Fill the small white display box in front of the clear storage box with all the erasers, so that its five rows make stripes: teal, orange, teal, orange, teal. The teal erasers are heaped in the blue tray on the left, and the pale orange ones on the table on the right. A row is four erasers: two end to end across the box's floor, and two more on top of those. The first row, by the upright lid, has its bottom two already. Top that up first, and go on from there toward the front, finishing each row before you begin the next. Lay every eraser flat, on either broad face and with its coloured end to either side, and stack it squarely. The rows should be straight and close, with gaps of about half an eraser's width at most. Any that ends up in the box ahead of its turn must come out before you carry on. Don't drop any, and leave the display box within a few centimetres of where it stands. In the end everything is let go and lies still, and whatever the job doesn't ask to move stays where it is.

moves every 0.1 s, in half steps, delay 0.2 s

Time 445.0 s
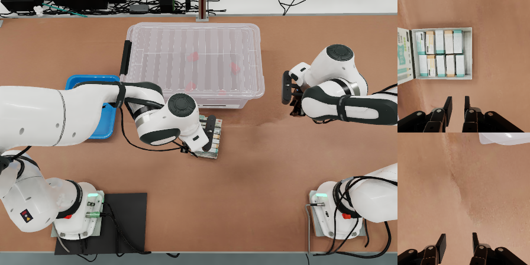C570 R593724358499600499513501599042e636589271 L484724324500600505483505402023e392593282

L446486524492500500505
L462488516492500500500
L472490512492500500500
L480490510494500498500
L484490508494500498500
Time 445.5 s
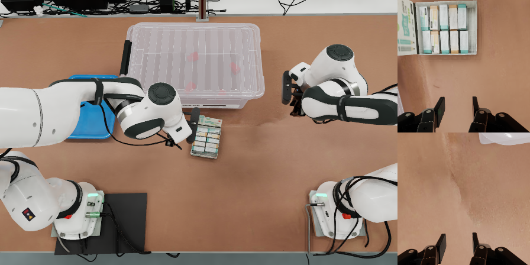C570 R593724358499600499513501599042e636589271 L472722330499600503484503401042e385591278

L484490508494500498500
L486490508494500498500
L486490508494500498500
L486490508494500498500
L492490506494500498500
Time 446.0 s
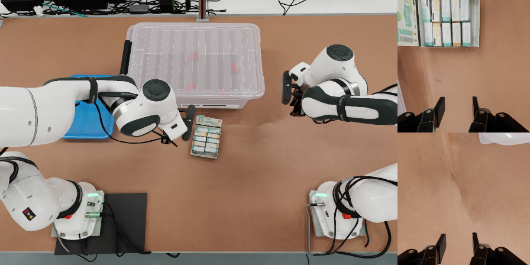C570 R593724358499600499513501599042e636589271 L468722332498600503484502401042e383590277

L496490502494500498500
L500490500494500498500
L502490498494500498500
L504490498494500498500
L504490498494500498500
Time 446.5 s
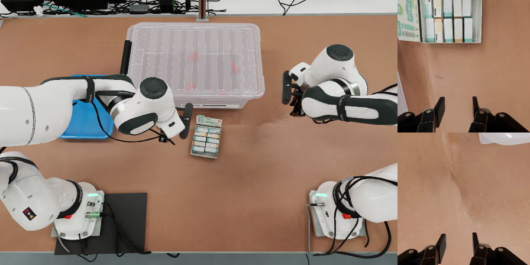C570 R593724358499600499513501599042e636589271 L466722333498600503484502401042e383590277

L504492500
L504492502
L504496502
L506498502
L506500502
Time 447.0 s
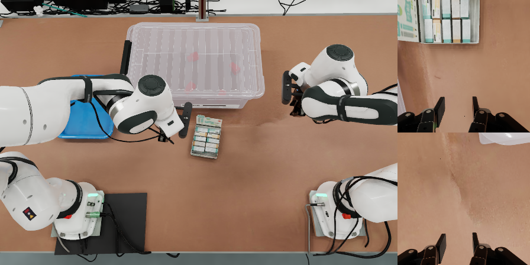C570 R593724358499600499513501599042e636589271 L466721332499600500484500401042e382590276

L504502500
L502502500
L502504500
L502504500
L502504500
L502504500
L502504500
L502504500
L502504500
L502504500
L502504500
L502504500
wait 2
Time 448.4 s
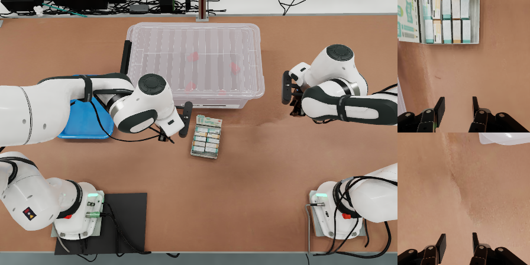C570 R593724358499600499513501599042e636589271 L466720333499600500484500401042e382590276

hold
hold
hold
hold
